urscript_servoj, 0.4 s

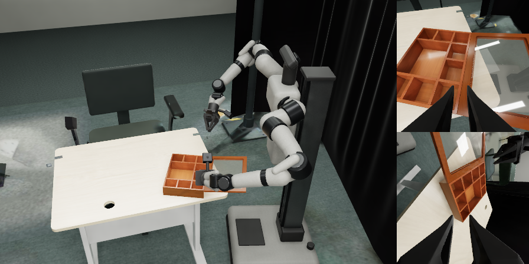R joints -41 83 -65 -124 -43 -30 -6, 372 -118 163, 23 74 -64, 30 57 77, 25. L joints 22 89 10 -125 39 -10 -59, 398 191 115, 5 -82 -56, -100 -4 -3, 20. Torso joints 549. Base. Camera 454 1502 1254, -1 -83 -56, -100 2 0
servoj([-0.7183, 1.4513, -1.1428, -2.1584, -0.7443, -0.5292, -0.1081]) # right
rq_move(183) # right
servoj([0.3842, 1.5522, 0.1668, -2.1817, 0.6773, -0.1701, -1.0308]) # left
rq_move(198) # left
set_torso([0.549])
set_base([0.000, 0.000, 0.0000])

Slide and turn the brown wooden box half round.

rq_move(182) # right
servoj([0.0621, 1.1630, -0.1020, -2.1293, 0.3130, 0.1032, -1.2050]) # left
rq_move(168) # left
set_base([0.000, 0.000, 0.0010])
